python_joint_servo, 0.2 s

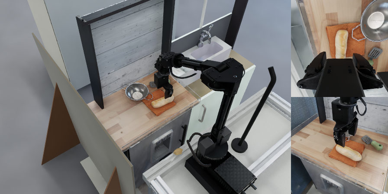R joints -3 1 26 2 62 -89, 274 -19 87, -1 0 -100, 99 -11 -1, 56. Camera -215 431 829, 52 -39 -76, -60 -80 0
arm.servo_j([-0.059, 0.018, 0.455, 0.040, 1.088, -1.554])
arm.gripper.move(0.056)

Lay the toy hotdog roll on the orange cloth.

arm.servo_j([-0.054, 0.001, 0.462, 0.028, 1.076, -1.550])
